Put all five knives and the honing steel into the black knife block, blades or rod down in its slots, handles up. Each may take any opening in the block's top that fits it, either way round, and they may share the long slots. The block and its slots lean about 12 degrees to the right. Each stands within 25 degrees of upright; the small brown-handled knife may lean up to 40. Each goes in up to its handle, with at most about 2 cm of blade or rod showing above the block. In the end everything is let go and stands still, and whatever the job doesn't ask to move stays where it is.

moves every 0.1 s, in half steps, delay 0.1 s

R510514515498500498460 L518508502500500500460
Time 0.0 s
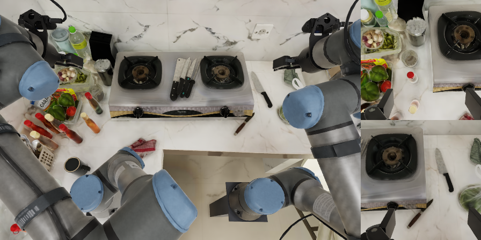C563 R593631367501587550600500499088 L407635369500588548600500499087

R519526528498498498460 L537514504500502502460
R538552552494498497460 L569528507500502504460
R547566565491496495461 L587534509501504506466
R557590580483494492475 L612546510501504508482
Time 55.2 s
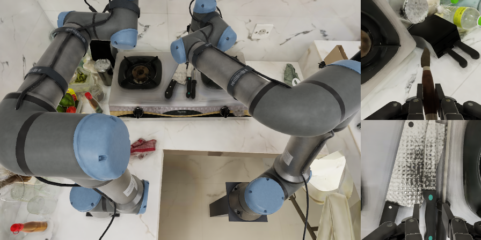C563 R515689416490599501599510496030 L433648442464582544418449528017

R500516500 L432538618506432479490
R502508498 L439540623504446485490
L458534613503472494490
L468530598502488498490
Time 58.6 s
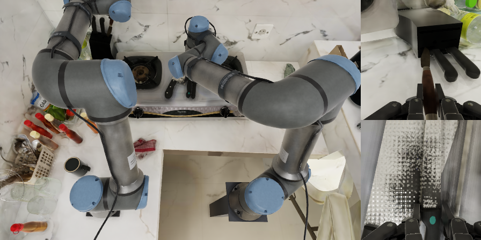C563 R514706416493600501600507495027 L419662470460585535410457502017

R500500500500500500473 L464570500
R500494500500500500473 L464570502
R500488500500500500473 L470556501
R500472500 L482532502
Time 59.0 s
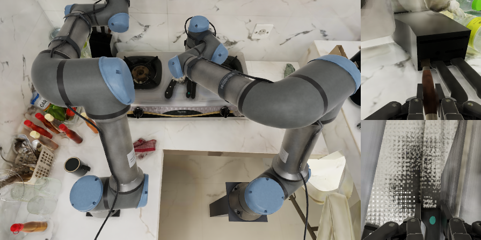C563 R514705416493600500600507495027 L413674470460585535410457502017

R502460500 L488518499
R502454500 L496506500500500500514
R504456500 L496502498500500500507
R502468500 L498500500500500500507
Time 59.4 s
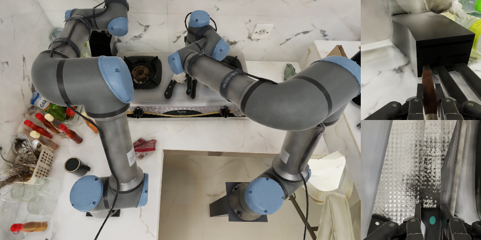C563 R514699416493600500600507495027 L412676470460585534410457502024

R502478500
R502490500 L496496500
R502492500 L496496500
R502496500 L498496500
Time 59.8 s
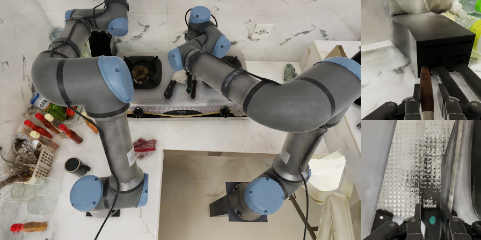C563 R514696416493600500600507496027 L412676470460585534410457502024

R502496500
hold
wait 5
R502480500 L502488496
R504460502 L505478491
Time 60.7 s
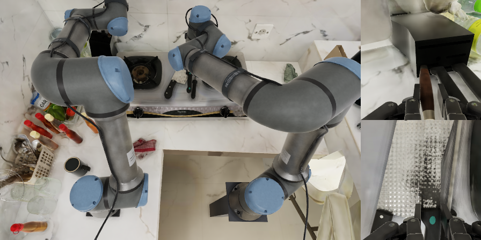C563 R515694416493600500600507495027 L412675470460585534410457502024

R508426501 L512458477
R512406501 L516450464
R518382502 L535432432498516504500
R524372503 L549426408495530509500
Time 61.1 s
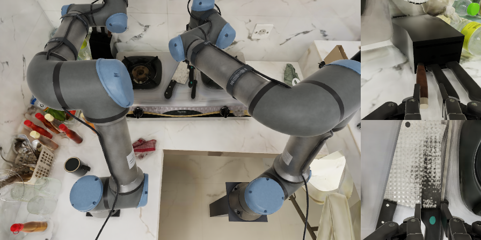C563 R517677416493600500600507495027 L416665462461585536411456506024

R533368505 L569426390494558519500
R538368502 L575432392492572523500
R549374505500504498490 L581444391493586531512
R557376506500508498490 L581446395493586533512
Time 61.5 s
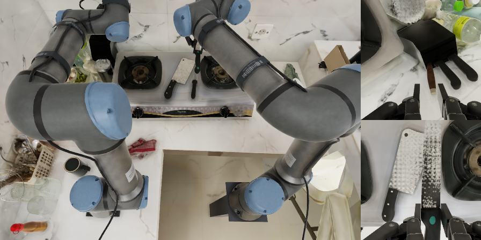C563 R523656416493600500600507495027 L427653445466582547425446539024

R573386510500516496490 L584452399496586537511
R581392509500520496490 L584454403496586539500
R564420515499536492490 L587456406500584542500
R537442522499548490490 L587458408503584544500
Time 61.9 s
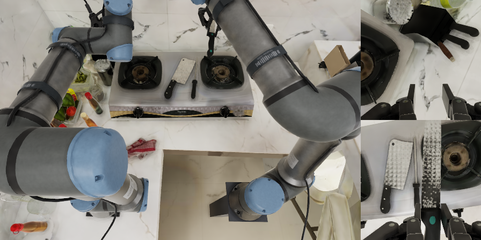C563 R537634419497600501598503478027 L444643425478574563478433571036

R480478518499540492490 L589460412505582546500
R439494511499520494490 L589458414505582548500
R428508502 L592460418509578549500
R448504503 L594460422511578551500
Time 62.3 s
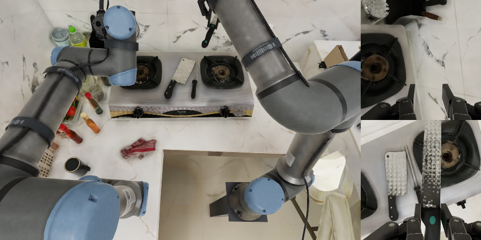C563 R530632420500600501594500465027 L458636411490568573528431567036

R478504502 L597460425516576553500
R488504501 L597460427518574554500
R498504500 L599460431522572556500
R498504500 L602462435522570558500
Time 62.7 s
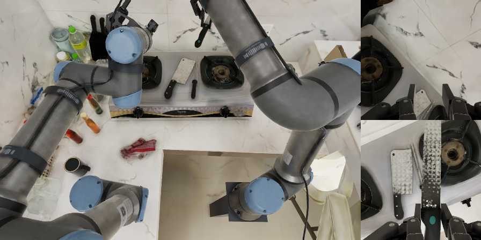C563 R527632420500600501594500465027 L478627396507557582579446530036

R498504500 L607462442526570560500
R498504502 L609466446528568559500
R498504502 L616470460534566559500
L622476471536562558500
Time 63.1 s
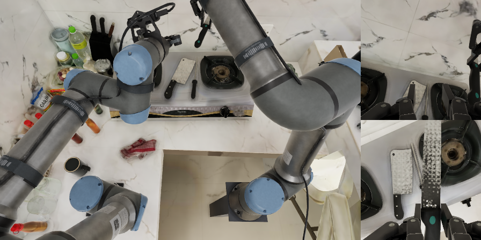C563 R527633421501600501594500465027 L498620387524546586596479485036

L617496500529546547500
L607512521522532534500
L572520535510514515500
L543520530505508506500
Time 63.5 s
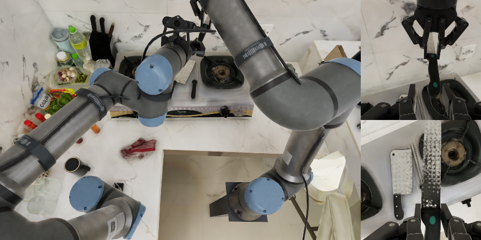C563 R527633421501600501594500465027 L515621390532540586594500465036

L514514517
L509508507
hold
hold
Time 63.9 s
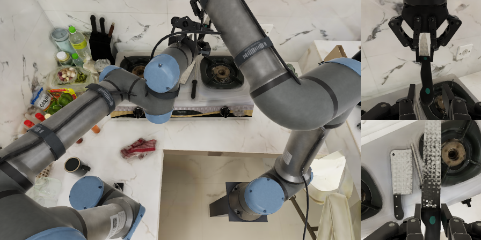C563 R527633421501600501594500465027 L517623392532540586594500465036

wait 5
L500506504
L503514510500498502500
L504526520502498504500
L507536525
L509534529502500504500
L509534531
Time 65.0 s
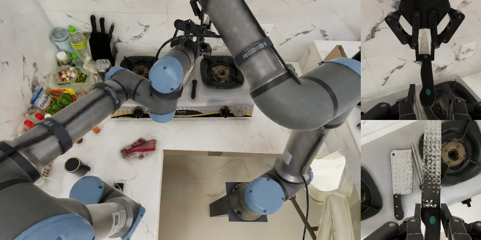C563 R527633421501600501594500465027 L518628397531540586594503465036

L507526531
L507516529
L504508520
L503504512
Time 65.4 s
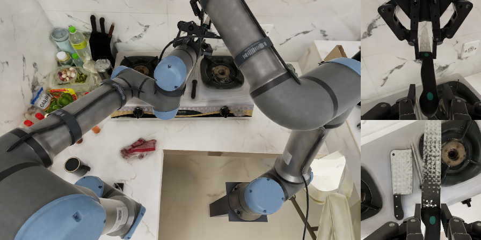C563 R527633421501600501594500465027 L520631401530540586594503466036

L501502506502500500464
L500500504502500500464
L498500502500500500465
L498502500498500500475
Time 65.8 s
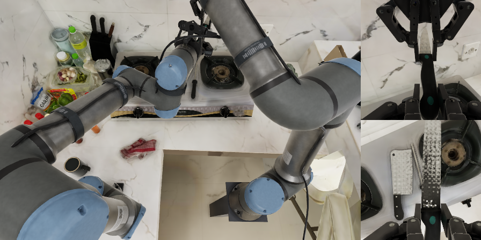C563 R527633421501600501594500465027 L520631402531539587594503465024

L498502500498500500475
L498500500500500500475
hold
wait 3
R500498498500500500514
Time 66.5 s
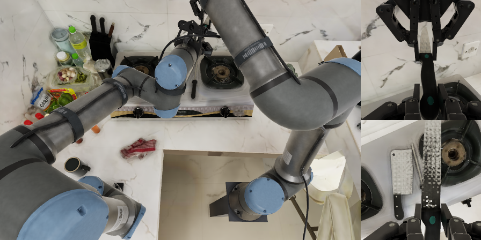C563 R527633421501600501594500465027 L520631402531540587594503465024

R500498500500500500512
R502498500500500500512
R500500500502500500508
R500482500
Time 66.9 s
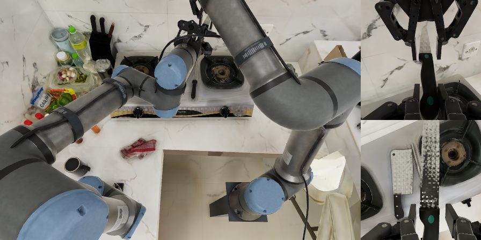C563 R527633421501600501594500465039 L519631402530540587594503466024

R500462500
R506444497
R514448497
R548450493 L479498494
